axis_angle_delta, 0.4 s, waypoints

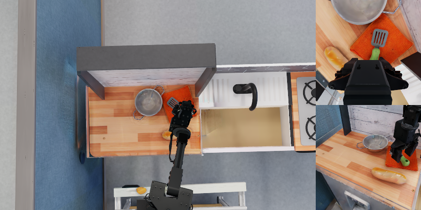R 329 -84 50, 2 0 -100, 87 -50 2, 41. Camera 255 -2 1156, 10 0 -100, -2 -100 0

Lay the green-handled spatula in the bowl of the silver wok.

position: 1.5 -0.4 -0.5; rotation: 0.02 0.00 -1.00 10.4; gripper: 4.0
